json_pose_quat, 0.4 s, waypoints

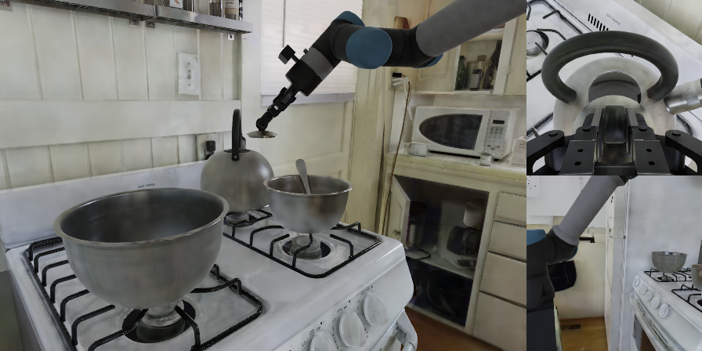R 783 -351 257, 59 33 -73, 49 -87 0, 16. Camera 392 366 315, 47 -85 -23, -88 -48 0
{"arm": {"position": [0.783, -0.351, 0.257], "rotation": [0.093, -0.901, -0.234, -0.354], "gripper": 0.016}}

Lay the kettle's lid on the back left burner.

{"arm": {"position": [0.698, -0.222, 0.301], "rotation": [0.095, -0.899, -0.251, -0.347], "gripper": 0.000}}
